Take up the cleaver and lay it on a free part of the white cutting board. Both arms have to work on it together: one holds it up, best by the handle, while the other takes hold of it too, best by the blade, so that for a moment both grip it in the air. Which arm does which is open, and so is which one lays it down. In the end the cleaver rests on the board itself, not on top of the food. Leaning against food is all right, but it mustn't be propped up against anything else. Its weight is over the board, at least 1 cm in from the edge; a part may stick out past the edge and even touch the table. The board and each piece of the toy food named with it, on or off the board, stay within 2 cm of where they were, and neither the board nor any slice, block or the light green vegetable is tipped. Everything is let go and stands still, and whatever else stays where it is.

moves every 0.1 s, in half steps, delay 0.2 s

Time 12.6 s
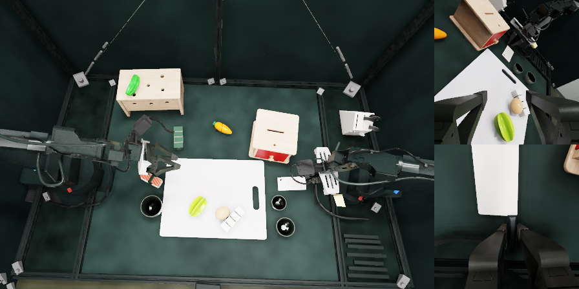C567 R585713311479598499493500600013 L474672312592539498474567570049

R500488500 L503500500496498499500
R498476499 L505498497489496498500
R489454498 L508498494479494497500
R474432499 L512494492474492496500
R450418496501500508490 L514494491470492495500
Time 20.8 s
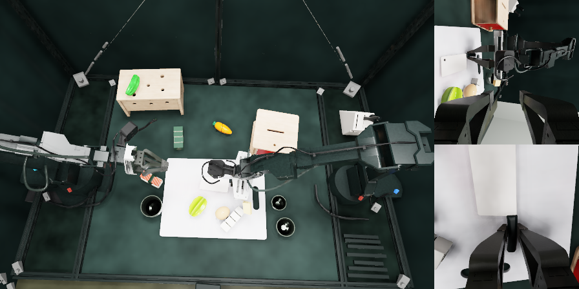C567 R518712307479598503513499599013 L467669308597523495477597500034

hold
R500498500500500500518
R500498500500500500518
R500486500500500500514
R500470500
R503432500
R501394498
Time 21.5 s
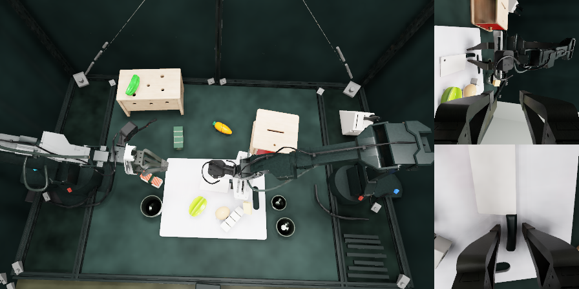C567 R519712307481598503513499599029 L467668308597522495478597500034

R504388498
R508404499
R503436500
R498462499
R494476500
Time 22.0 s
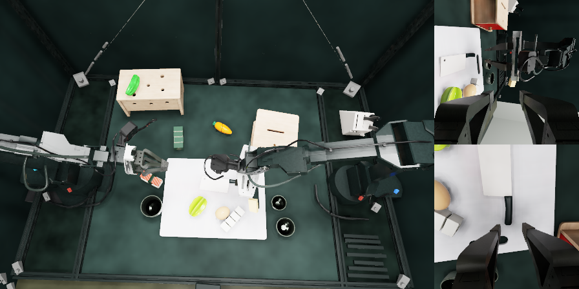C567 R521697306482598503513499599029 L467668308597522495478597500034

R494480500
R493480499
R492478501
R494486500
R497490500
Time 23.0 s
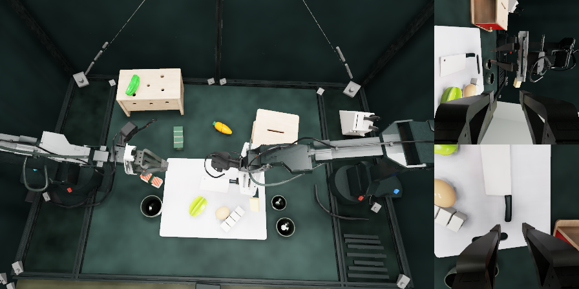C567 R521693306480598503513500599029 L467668308597522495478597500034

hold
hold
hold
hold
hold
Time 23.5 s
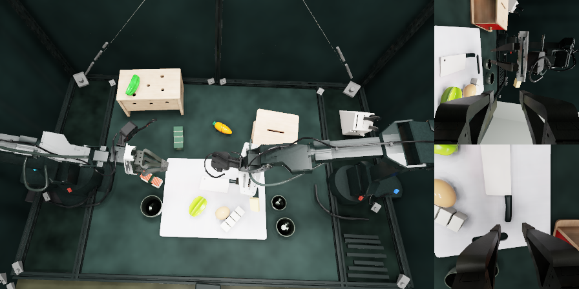C567 R521693306480598503513500599029 L467668308597522495478597500034

hold
hold
hold
hold
hold
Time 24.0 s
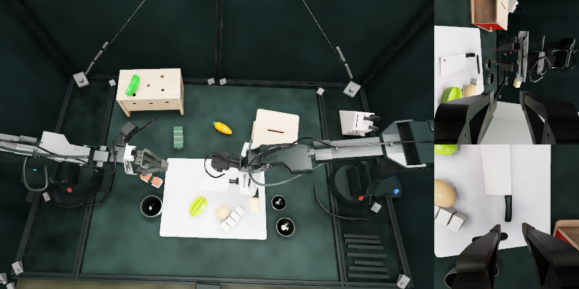C567 R521693306480598503513500599029 L467668308597522495478597500034

done
